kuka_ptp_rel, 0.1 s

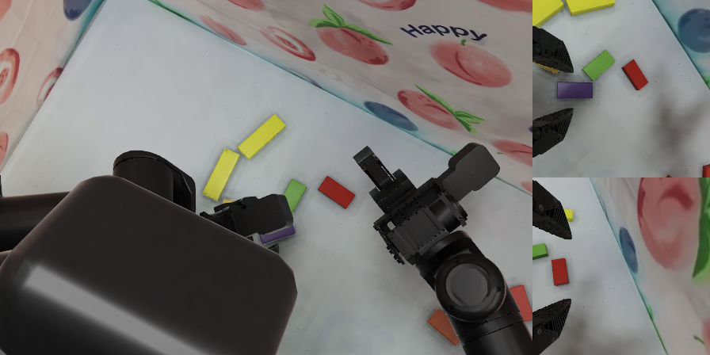R joints -13 -48 48 -111 -111 14 -53, 368 -139 132, 35 23 -91, -30 -89 -34, 81. L joints 2 27 -52 -116 33 60 27, 216 -17 59, 33 -33 -88, -69 -72 0, 52. Camera 123 -61 1168, 15 8 -99, 47 -88 0

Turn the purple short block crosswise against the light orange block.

R: GRIP(80.3)
L: PTP_REL {A1 -0.10, A2 -0.16, A3 -0.19, A4 0.45, A5 -0.19, A6 -0.27, A7 -0.14}
L: GRIP(53.7)
